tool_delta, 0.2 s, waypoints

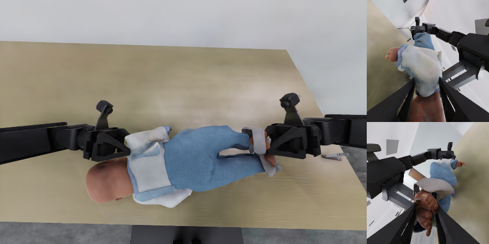R 187 303 109, -95 -7 -32, -24 81 53, 36. L -128 339 118, 97 -7 -25, -20 -80 -56, 49. Base. Camera 465, 1 87 50, 100 -1 0

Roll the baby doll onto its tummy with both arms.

R510509498501502509464 L503489495496502492494
